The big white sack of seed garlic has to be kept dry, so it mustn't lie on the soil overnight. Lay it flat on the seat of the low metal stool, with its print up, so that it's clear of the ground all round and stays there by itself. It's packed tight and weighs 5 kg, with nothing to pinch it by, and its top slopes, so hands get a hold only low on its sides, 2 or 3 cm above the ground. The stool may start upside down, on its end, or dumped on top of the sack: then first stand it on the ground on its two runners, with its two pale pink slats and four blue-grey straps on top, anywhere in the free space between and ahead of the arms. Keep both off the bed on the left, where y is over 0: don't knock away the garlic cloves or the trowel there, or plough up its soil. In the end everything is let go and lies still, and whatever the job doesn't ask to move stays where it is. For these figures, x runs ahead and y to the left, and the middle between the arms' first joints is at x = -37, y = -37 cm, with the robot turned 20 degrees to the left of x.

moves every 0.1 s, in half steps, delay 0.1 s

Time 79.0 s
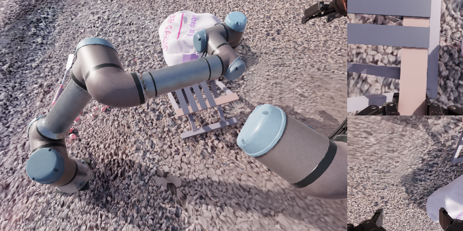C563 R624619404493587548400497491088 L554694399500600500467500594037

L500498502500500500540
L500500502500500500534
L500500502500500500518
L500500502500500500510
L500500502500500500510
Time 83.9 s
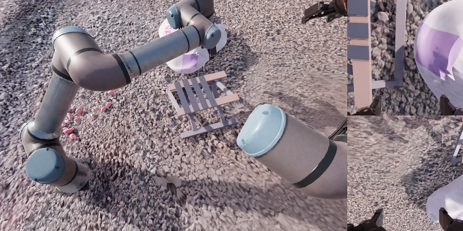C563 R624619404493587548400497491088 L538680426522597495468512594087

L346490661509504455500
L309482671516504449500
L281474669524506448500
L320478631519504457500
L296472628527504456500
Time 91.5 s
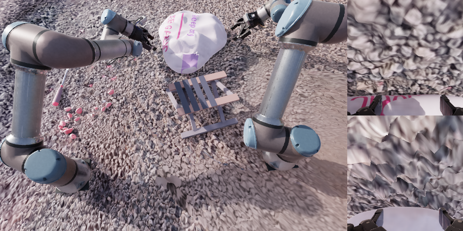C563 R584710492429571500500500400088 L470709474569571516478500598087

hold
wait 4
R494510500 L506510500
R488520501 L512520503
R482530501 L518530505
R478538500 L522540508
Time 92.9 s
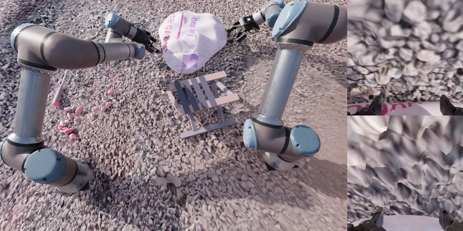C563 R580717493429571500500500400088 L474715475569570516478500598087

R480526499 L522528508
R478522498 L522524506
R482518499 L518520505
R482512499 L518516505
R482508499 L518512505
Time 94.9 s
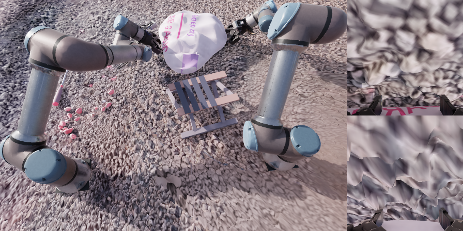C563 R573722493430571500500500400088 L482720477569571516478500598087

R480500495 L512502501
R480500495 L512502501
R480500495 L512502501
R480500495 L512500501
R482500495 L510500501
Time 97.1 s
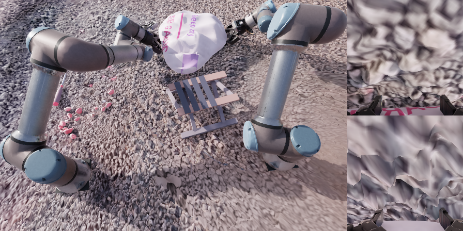C563 R572722493430571500500500400088 L483720477569571515478500598087

R488478503 L516460503504502494500
R488472503 L514454505504502494500
R488466503 L516448505504502494500
R490460503 L516442503504502494500
R490454503 L516440503504502496500
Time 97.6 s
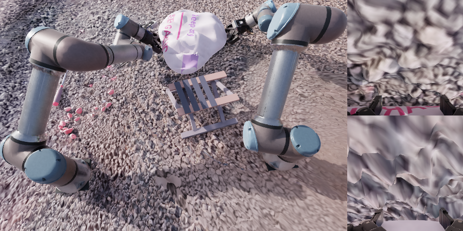C563 R572721493429570500500500400088 L483719478569570515478500598087

R490446503 L516436501
R490446503 L516434503
R490454501 L516442501
R490464501 L516452503
R490472501 L516460503
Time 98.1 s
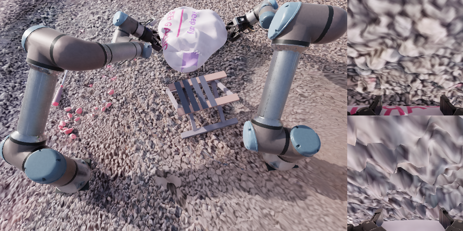C563 R572716493429570500500500400088 L483714478569570516479500598087

R490478501 L518466503
R490482501 L518468503
R490482503 L518470503
R490484503 L516470503
R490484503 L516470503
R490484501 L516470503
R490484501 L518470501
R490484501 L518472501
R490484501 L518472501
R490484501 L518470501
R490484501 L518470503
R490486501 L518470503
R490486501 L518470503
R490478495 L519464493
R491470489502496500500 L519456483
R491462483 L520448475504498496500
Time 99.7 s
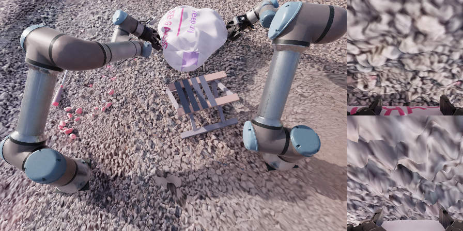C563 R572715493429570500500500400088 L483713477569570516479500598087

R491458479 L520444467
R492456477502494500500 L521440465
R492454475 L521438465502496496500
R492454475 L521438465
R494454475502494502500 L523438466
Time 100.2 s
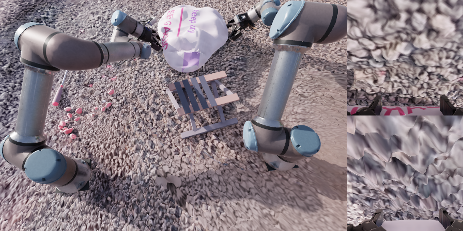C563 R571711490429571498502500400088 L483709473569570517477499597087

R494454475 L523436466502496496500
R494454475 L523436466
R494454475502496502500 L523436466
R494454475502496500500 L523436466504496496500
R494454475502494500500 L521436465
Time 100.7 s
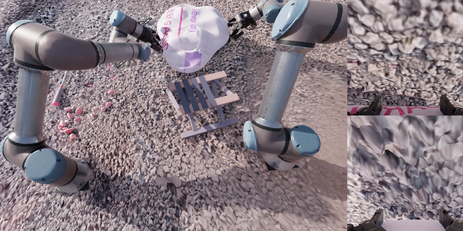C563 R571706486429570497504500400088 L484704467569570518475500597087

R494454475 L523436464
R494456473 L523436466504496498500
R494456473502496502500 L523436466
R494456473502496502500 L523436466
R494456473502494502500 L523436466502496496500
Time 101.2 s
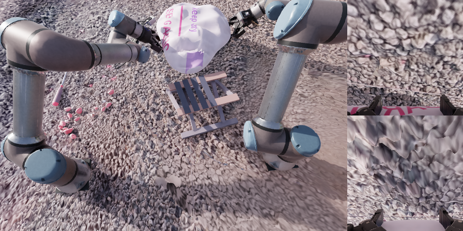C563 R571701483429570495507500400088 L484700461568570520473499596087

R494456475 L523436466
R494454475 L523436466502496496500
R494456473502494500500 L521438465504496496500
R494456473 L521438465504496496500
R494456473 L521438465
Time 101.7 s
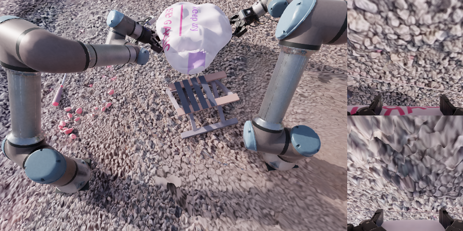C563 R571696479429570494509500400088 L485695455568570521470500595087

R494456473500496500500 L521438465
R494456473500496500500 L521438465502496496500
R494456473500494500500 L521438465
R494458473 L521438465
R494458473 L521438465504496496500
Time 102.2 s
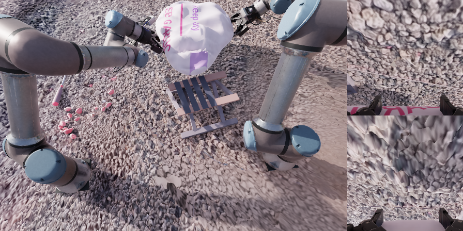C563 R571692475430571492511500401088 L485690450568570523468500595087

R494458473502494502500 L521438465504496496500
R494458471 L521438465504496496500
R494458471 L521438465
R494460471502494502500 L521440463504496496500
R494464470 L521444463
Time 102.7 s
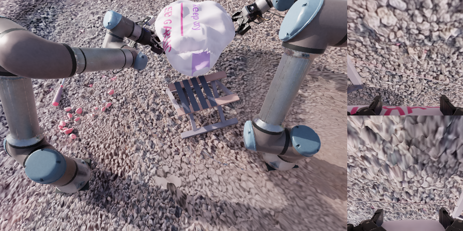C563 R571687472430570490514500401088 L486685444567570525466500594087

R494466470 L521446461502496496500
R494468468502494500500 L521448459502496496500
R494468468 L519450459502496496500
R494468470500494500500 L519450461502496496500
R494472470500494500500 L521452459502496498500
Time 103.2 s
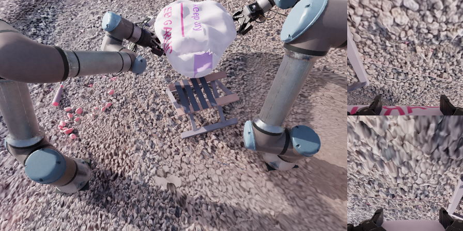C563 R571683467430570489516500401088 L487682437567570526464500593087

R494474468500494500500 L521456459504494498500
R494478468502494500500 L521458457504494496500
R494480466502494500500 L519462457504494496500
R493480463502494502500 L519464457504494496500
R493482463500494502500 L519464457502496496500
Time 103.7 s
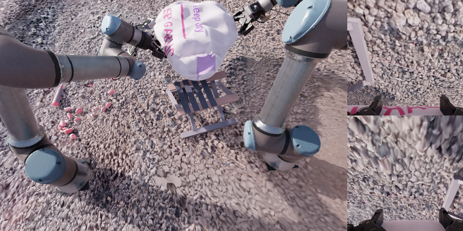C563 R571681463430570487519500402088 L488679430565570528461500592087

R494484471 L516466467
R494486471 L516468467502496496500
R494488471500496500500 L517472465502496496500
R494488470502494500500 L517474461504496496500
R492490465502494500500 L517474459504496496500
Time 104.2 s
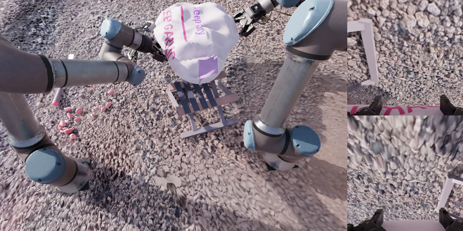C563 R571680459430570485521500402088 L488678424565570530458500591087

R493490463502494500500 L517476457504496496500
R493490463500494500500 L517476455504494496500
R493490463500494500500 L517478455502494496500
R493490463500494502500 L517478455502494494500
R493492461500494502500 L517478455502494494500
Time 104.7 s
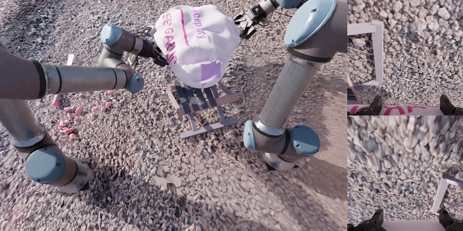C563 R571680454431571483524500403088 L489678417564570532456500590087

R493492461500494502500 L517478455502494494500
R491492461500494502500 L517478455502494496500
R491492461500494500500 L515478455504496496500
R491490461500494500500 L515478455504496496500
R491490461500494500500 L515480455504496496500
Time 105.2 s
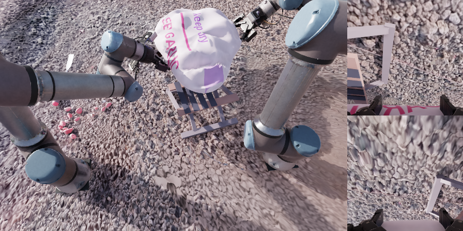C563 R571680449431570481527500404088 L491678410563570533453500588087

R491490461500494500500 L515480453502494496500
R491490461500494500500 L515480453502494496500
R490492469 L513482465502496496500
R490492469500494502500 L513482465502496494500
R490492467 L513482465502496494500
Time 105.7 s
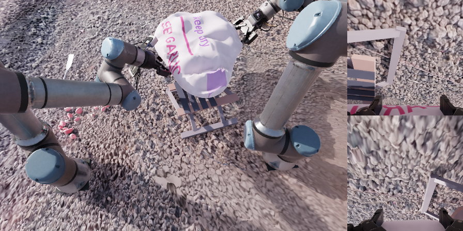C563 R571680444432571479530500404088 L492677403562570535451500587087

R490492465502494502500 L513482461502496494500
R491492463502494502500 L515482459502494496500
R491492461500494500500 L515482457502494496500
R491492461500494500500 L515482455502494496500
R491490461500494500500 L515482455502494496500
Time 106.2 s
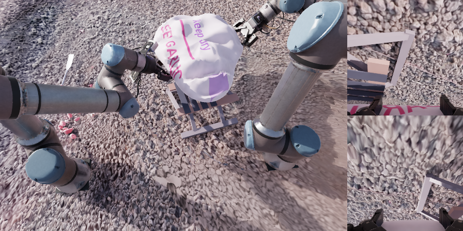C563 R571681440433570477532500405088 L492677397561570537448500586087

R489490461500494500500 L513482455502494494500
R490490467 L512482467502496494500
R490492467 L512484467502496494500
R490492467500494502500 L513484465502496496500
R490492465 L513484461502494496500
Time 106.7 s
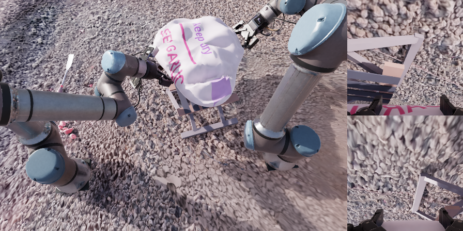C563 R571680436434571475535500406088 L493677390560570538446500584087

R491492463500494502500 L513482457502494496500
R491492461500494502500 L513484455502494496500
R489492459500494500500 L513484455502494496500
R489492459500494500500 L513484455502494496500
R491492459500494500500 L513486455502494496500
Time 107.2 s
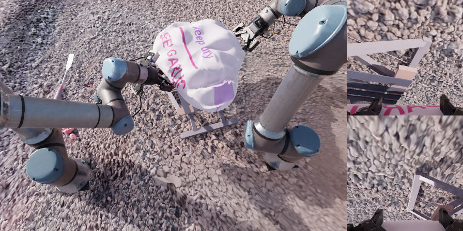C563 R570680431434570473537500407088 L494677383559570540444500583087

R490492467 L512486467502496496500
R490492467 L512486467502496496500
R490494467500494502500 L513486465502494496500
R491494463500494502500 L513486463500494496500
R489494461500494502500 L513486459500494496500
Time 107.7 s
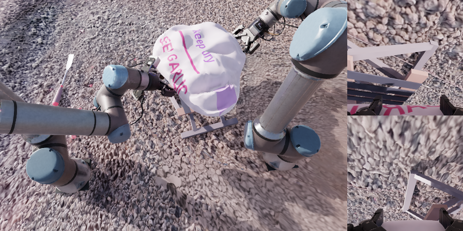C563 R570681427435570472539500408088 L495678377558570542442500581087

R489492459500494500500 L513486457500494496500
R489492459500494500500 L513486455500494496500
R489492457500494500500 L513486455502494496500
R489492457500494500500 L511486455502494496500
R489492457500494500500 L511486455502494496500
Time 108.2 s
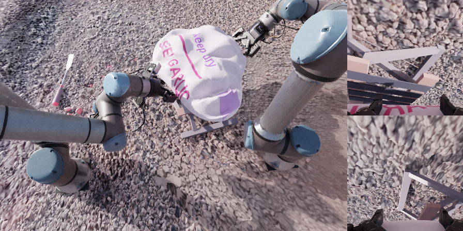C563 R570681422436571470542500409088 L496678370557570543439500580087

R489492457498494502500 L513488455500492496500
R489492457498494502500 L513488455500492496500
R489492457500494502500 L513488455500492496500
R489494457500494502500 L511488455500492496500
R489494457500492500500 L511488455500494496500
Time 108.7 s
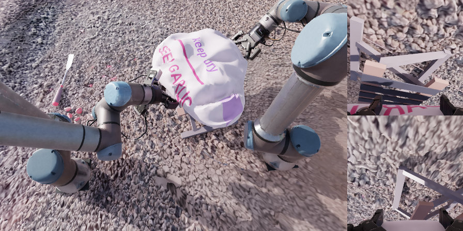C563 R569681417436570468545500411088 L498678363555570545437500578087

R489494457500492500500 L511488455500494496500
R489492457500492500500 L511488457502494496500
R490492465 L510488467502494496500
R490496467 L510492469502494496500
R490498469 L510494473500494496500
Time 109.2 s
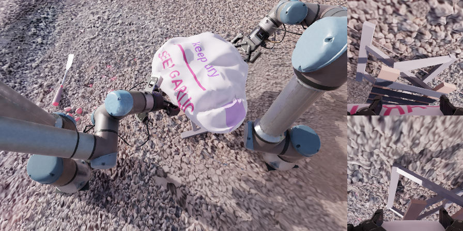C563 R568681412438571466548500412088 L499678356554570546435500576087

R492500473 L510494477500496496500
R492504473498496500500 L508498478
R492508475 L507502482
R492510477 L507504482502496496500
R493510479 L507504486
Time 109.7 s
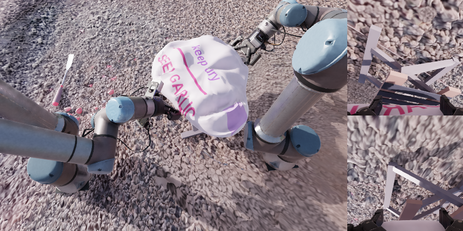C563 R568682409438570465549500413088 L499679351554570547434501575087

R493512483 L509506491
R493512485 L508506495
R495514490 L508506499
R495514490 L506506500
R495514492 L506504500
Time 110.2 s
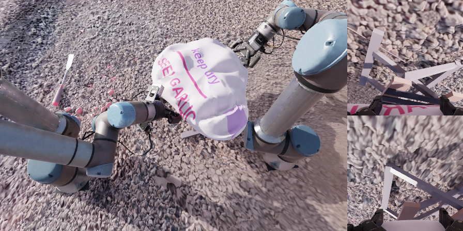C563 R568684407439571465549500413088 L499682349553570548433500574087

R495512492 L506504502
R495512492 L506502502
R495510492 L506500502
R495510492 L506500502
R495508492 L508498503
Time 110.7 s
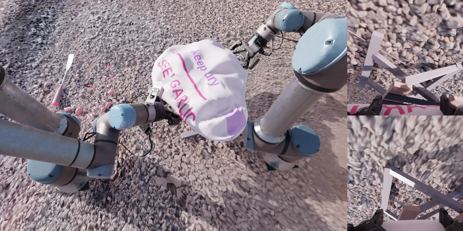C563 R568686407439571465550500413088 L499684349553570548433500574087

R494506494 L508498505
R494506494 L508496505
R494506494 L508496505
R494504494 L506496504
R496502494 L506494504
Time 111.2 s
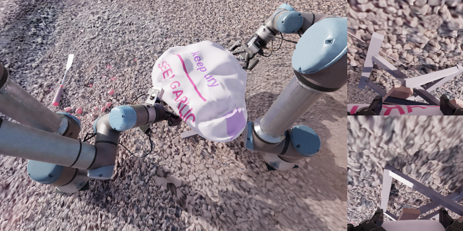C563 R568688407439571465550500413088 L499685349553570548433500574087

R496502494 L504494504500498498500
R496502494 L504496504
R496500494 L504494504
R496500494 L504496504
R497500492 L504496504500498500500
R497500492 L502496504
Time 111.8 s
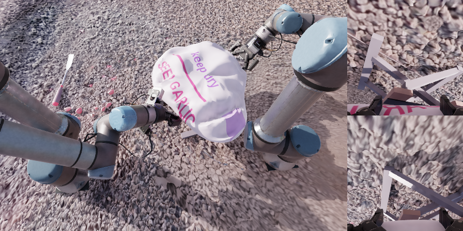C563 R568688407439571465550500413088 L499686349553570548433500574087

R497500492 L502496504
R496500494 L504494504
R496498494 L506490504
R496498494 L506490504
R496498494 L506490504
R496498494 L506490504
R496498494 L506490504
R496498494 L506490504
R496498496 L506490504
R496498496 L506488504
R496496496 L508488505
R498496496 L508488505
R498496496 L508488505
R508498503 L498490498
R517498509 L489492489
R525498514 L481494483
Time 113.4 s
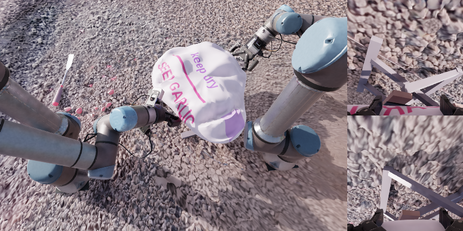C563 R568689406439570464550499413088 L499687348552571548432500574087

R533494520 L474494476
R536490523 L470494474
R537484521 L470490472
R537478521 L470484474
R535472519 L470478474
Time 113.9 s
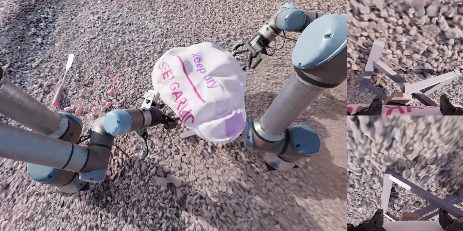C563 R572688409438570464550500413088 L495686345553570548432500573087

R533470518 L472472474
R533468516 L472470474
R525476512 L477478480
R523472510 L481474485
R521468510 L483472485
